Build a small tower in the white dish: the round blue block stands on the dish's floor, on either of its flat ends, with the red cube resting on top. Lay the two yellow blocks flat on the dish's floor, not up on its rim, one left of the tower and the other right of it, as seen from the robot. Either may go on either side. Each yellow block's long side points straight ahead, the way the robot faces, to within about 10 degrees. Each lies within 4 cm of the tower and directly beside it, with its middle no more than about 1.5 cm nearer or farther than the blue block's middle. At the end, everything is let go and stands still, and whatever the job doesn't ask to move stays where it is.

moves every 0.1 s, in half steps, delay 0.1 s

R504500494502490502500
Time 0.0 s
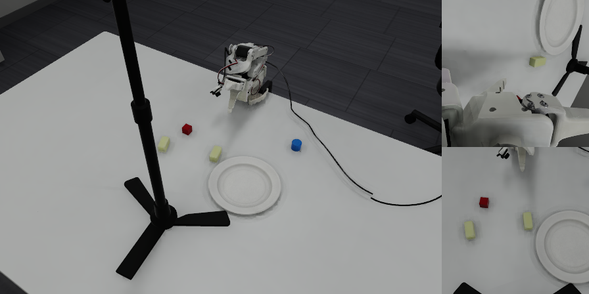C547 R504665432477582448520557580116

R509504489506480506500
R517504479513460511500
R524502468517442517500
R536504462519426521490
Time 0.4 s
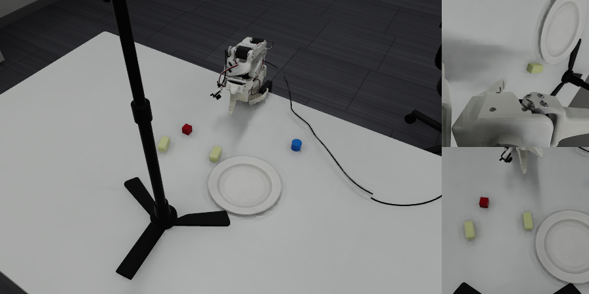C547 R506665428483584449496551586116

R546504459520416525490
R558504458520404527474
R566504458518396529480
R576504463516392531467
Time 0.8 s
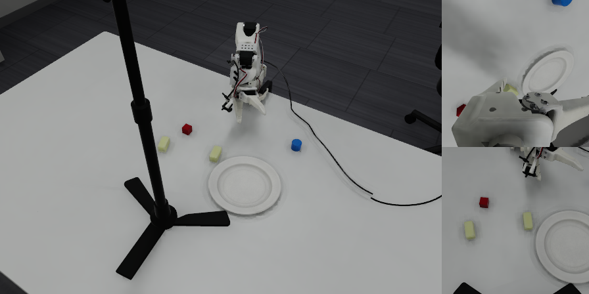C547 R517665419498589454433533567089

R582504467514390531478
R585504477510394529467
R587504485508396528478
R582510495507406524477
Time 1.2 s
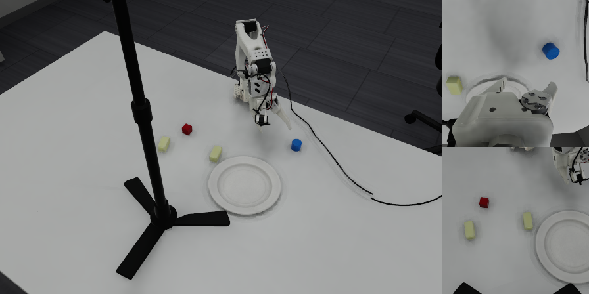C547 R534665413511592463401512500051

R576516501507414522487
R560522506505432518493
R549526507503446512500
R529524508502468508500
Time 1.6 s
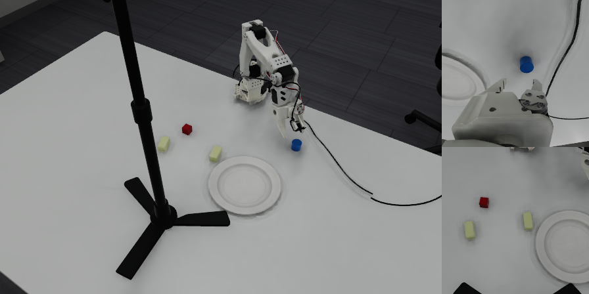C547 R546668413514595473412500453040

R516518505502484504500
R506512506502492502500
R504508506
R504504506
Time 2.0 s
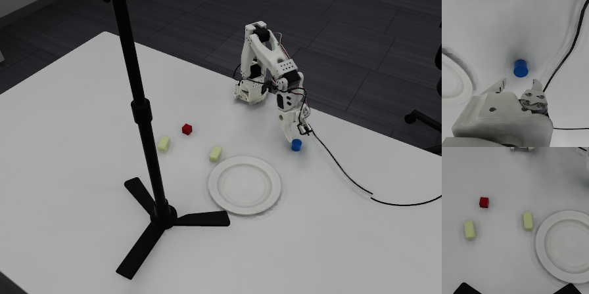C547 R547670413514596474414499448040

R504504506
R504504506
R504504506
R504504506
R504504506
R504504506
R504504506
R504504506
R504504506
R502504504
R500504502
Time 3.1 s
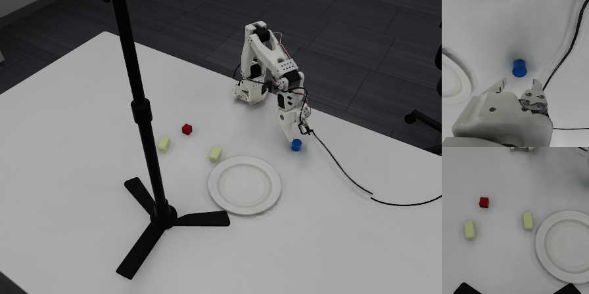C547 R548670413515596475415499447040

R500504502
hold
hold
R500504502
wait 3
R502506504
R502510504
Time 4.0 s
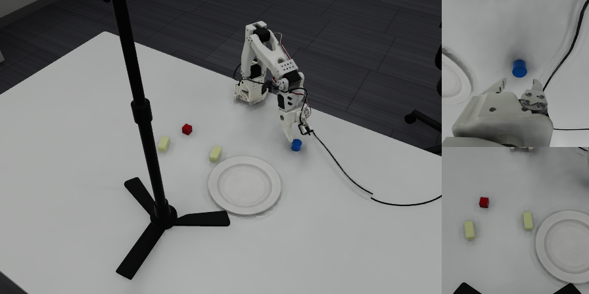C547 R548670413515595474415499447040

R502518504
R502526506502498500500
R500530506
R500530504
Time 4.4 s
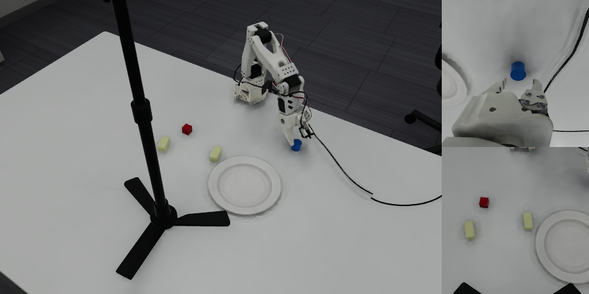C547 R549674413516595473416499446040

R498522504
R498516504
R500508502502500500475
R500504504502500502475
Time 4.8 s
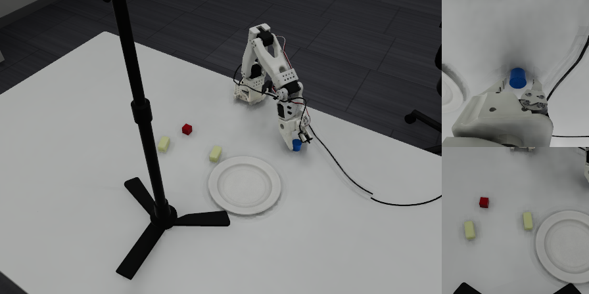C547 R549678413515595474416499446032

R500502502500500500483
R500500502500500500491
R500502502502500500491
R498502502502500502491
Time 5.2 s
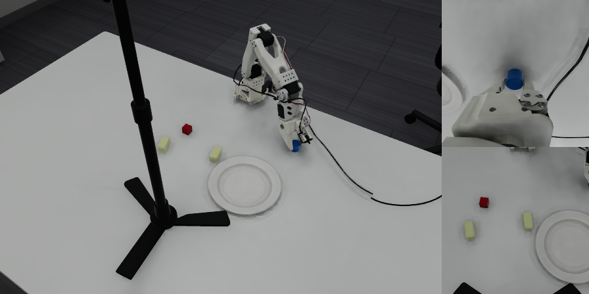C547 R549678413516595474416499446024

R498490502
R498480502
R498464502
R502450496
R493452478496510498490
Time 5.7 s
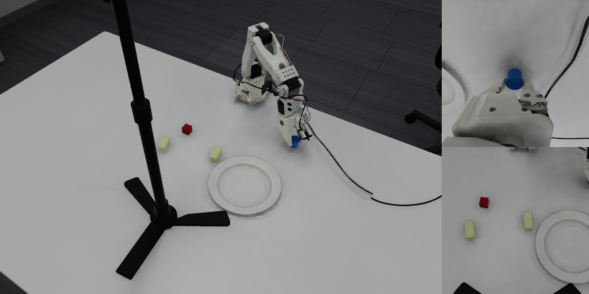C547 R548673414514596476416499445024

R482460461498520498490
R462476438498534498490
R447492423498542498490
R427500418500548498490
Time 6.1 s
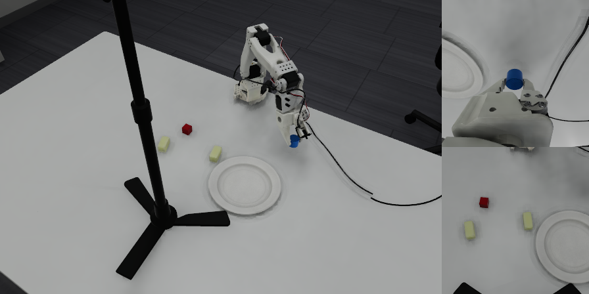C547 R542667403511595472408499461024

R415498417500550498490
R403506426500550498490
R400512432498548498490
R409518449500542498490
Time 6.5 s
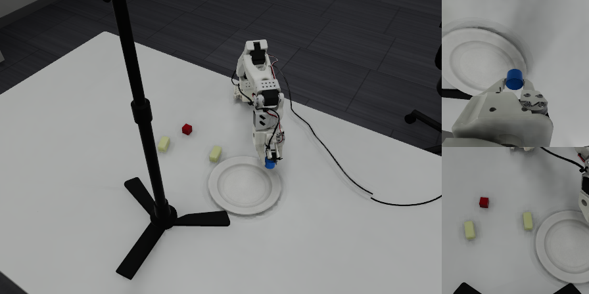C547 R524668387501595469400500494024

R422520463498534498490
R453516481500520498490
R478512493500510500490
R492506498
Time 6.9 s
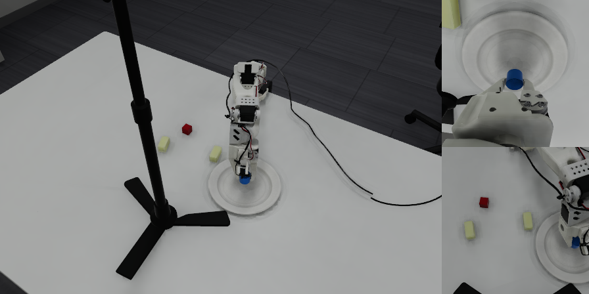C547 R514672382497595469400500509024

R494502500
R494500500
R494498500
R496498500
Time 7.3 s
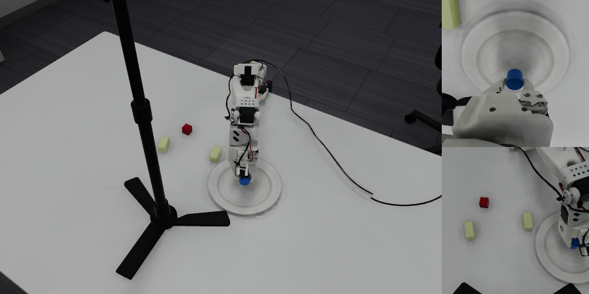C547 R513673382497595469400500509024

R496498500
R494498500
R494498500
R496498500
R496498500
R494498500
R494498500
R494498500
R494504500
R496510500
R496516502
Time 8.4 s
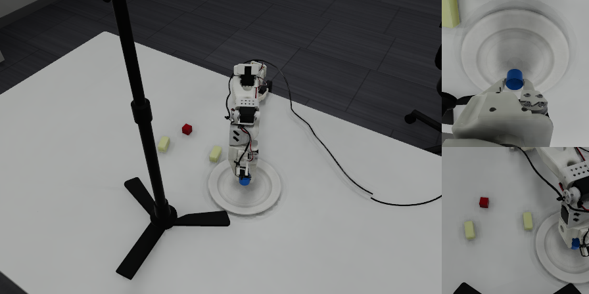C547 R513673382497595469400500509024

R496522504
R496518502
R496510500502504500490
R496504500502504500514
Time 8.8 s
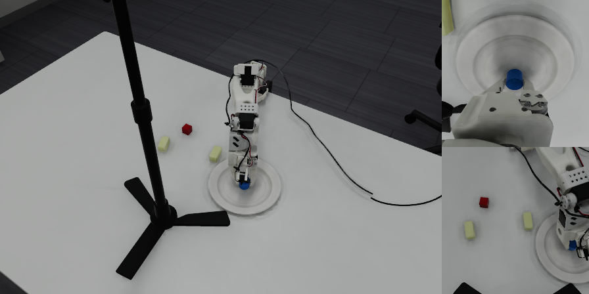C547 R513677382497595469400500509024

R496502500500504500509
R496500502500504500506
R496498500
R496500500
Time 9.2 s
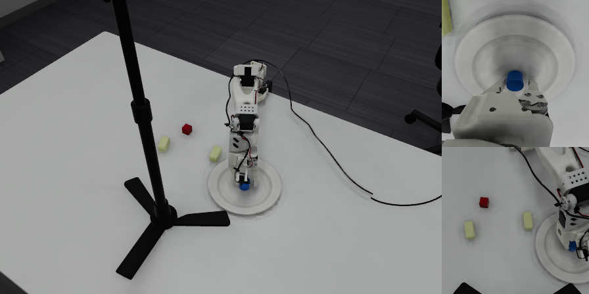C547 R513678382497595470400500510033

R496498500
R496488500
R494476500
R494460500
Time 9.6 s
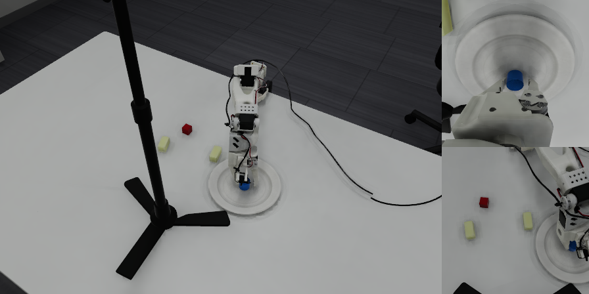C547 R513677382497596471400500510033

R494450500496502500500
R486454507498506500500
R477462517502508500500
R468478530502512500500
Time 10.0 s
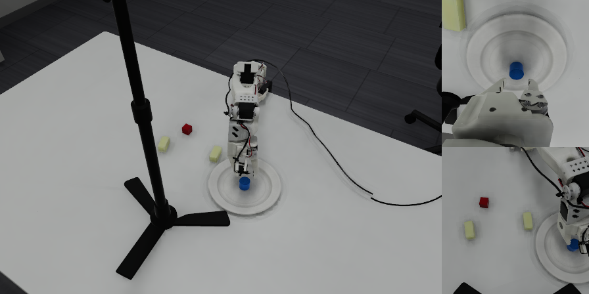C547 R512668383496595470401500512033

R462490540502514500500
R459502553506516500500
R459500557504516500500
R463498558504516500500
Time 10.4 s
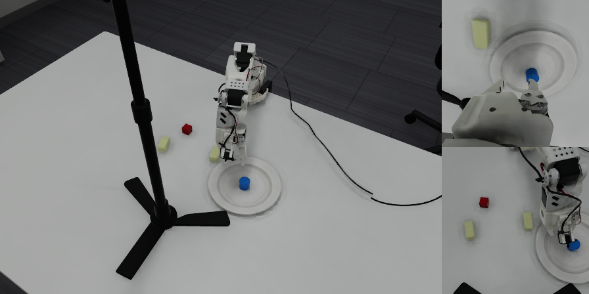C547 R504667393494596473402500522033

R465500558504516500500
R469504554504516500500
R473508554504516500500
R481510543502512500500
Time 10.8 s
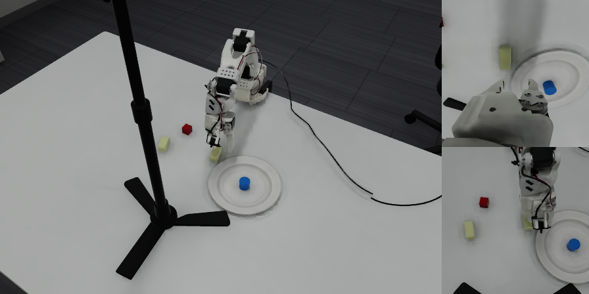C547 R498668404491597477405499532033

R486512535502510500500
R491510521502506500500
R495506510
R496502504
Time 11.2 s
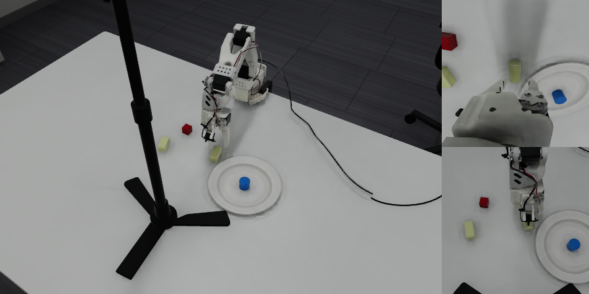C547 R497670409491597478406499535033

R496500502
hold
hold
hold
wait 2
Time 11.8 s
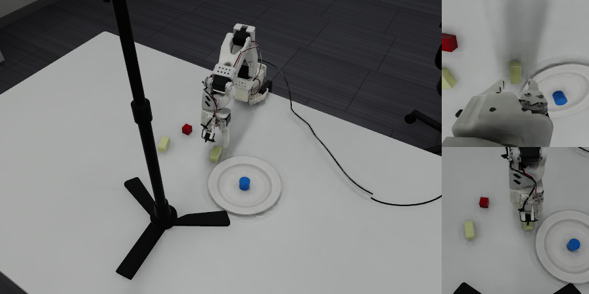C547 R496670409491597478407499536033

hold
hold
hold
R500506502
R502512502
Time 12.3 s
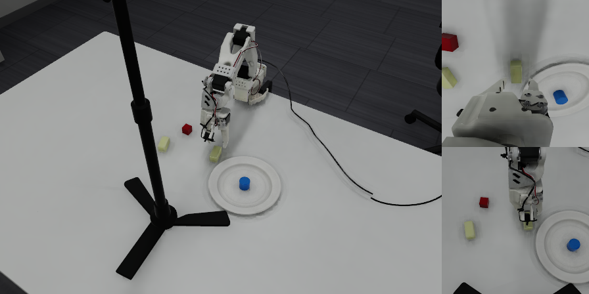C547 R496670409490597478407499536033

R502522504502498500500
R502528506502496500500
R502532506
R502534504
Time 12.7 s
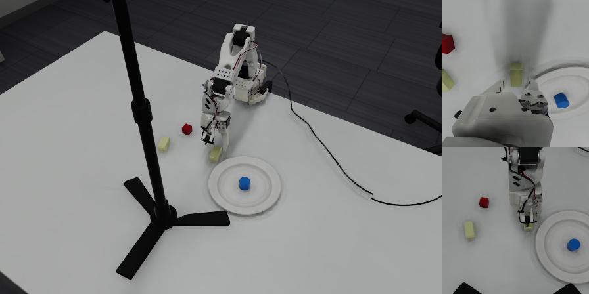C547 R496674409490597476406499535033

R502528504
R502520504
R502512504502500500475
R500506502502500500475
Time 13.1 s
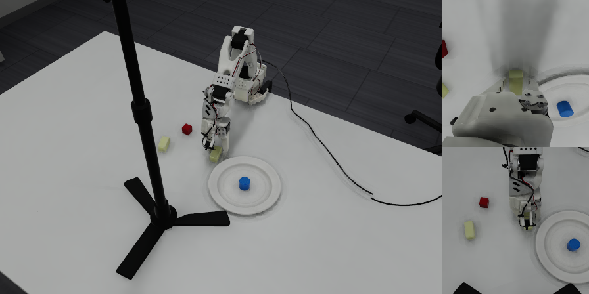C547 R496678409490597476406499535024

R500504502502500500484
R502504502502500500495
R502504502502500500495
R502502502502500500495
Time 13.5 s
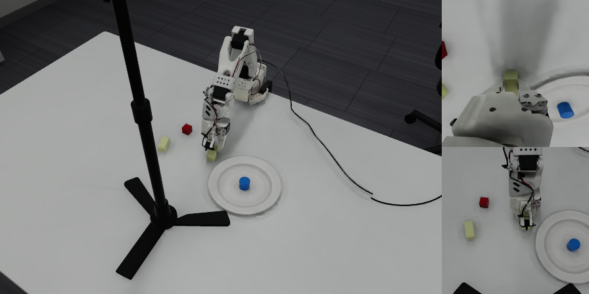C547 R496678409490597476406499535014

R500492502
R500482502
R502464502
R500450498
R507452482496502498490
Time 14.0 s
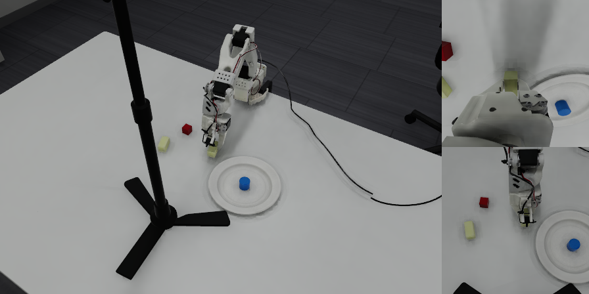C547 R497673410491597478406499535014

R514460467496504498490
R531476448494506494490
R544494437494508492490
R560502430493508490490
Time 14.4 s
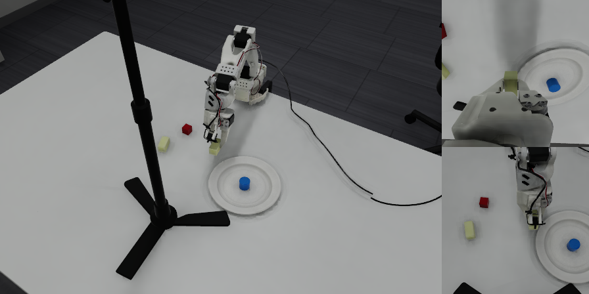C547 R501667400492596473408504540013

R568500428491508489490
R576504431491508489490
R576508437493508488490
R569514452497506490490
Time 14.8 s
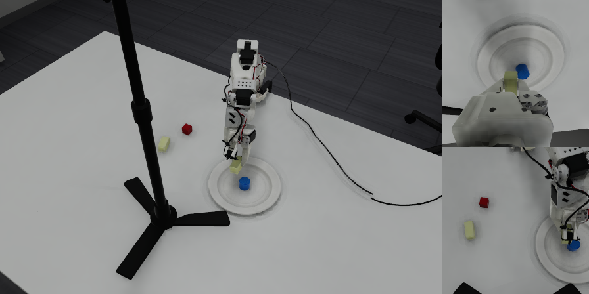C547 R515667386498594467413514546013

R560514464497504490490
R537510482498502494490
R522508493
R510506497
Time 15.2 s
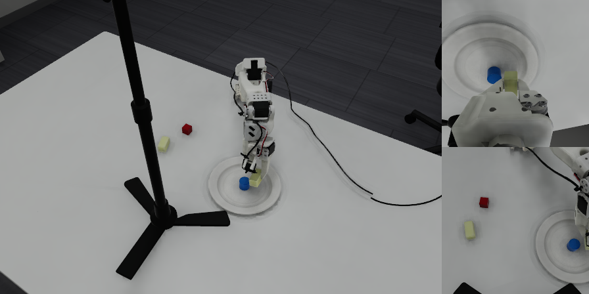C547 R522669381501594465414519548013

R508506500
R506502502
R506502502
R506502502
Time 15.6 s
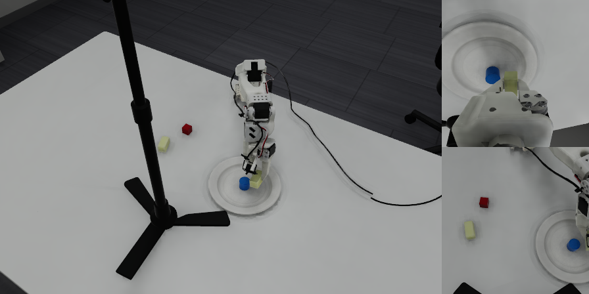C547 R522669380501593464414519548013

R506502502
R506504504
R506504504
R506504504
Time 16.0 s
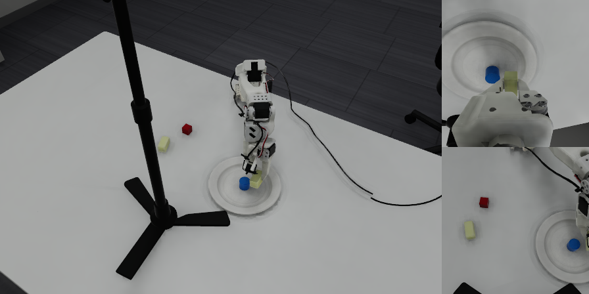C547 R522669380501593464414519548013

R506502502
R506502502
R506502502
R506504504
R506508504
R508514504
R508522504502500498490
R508528504
R506528504
R508528502
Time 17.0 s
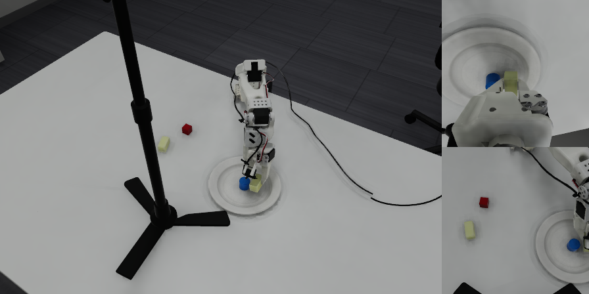C547 R523674381501594465415519549013

R508524502
R506518504
R506512504504500500514
R506508504504500500514
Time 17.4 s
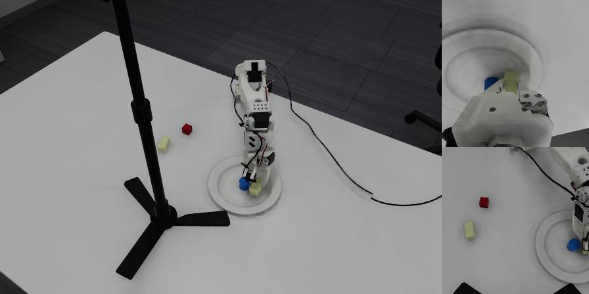C547 R523677380501594465415519549015

R506506504502500500511
R506502502
R506500502
R506504502
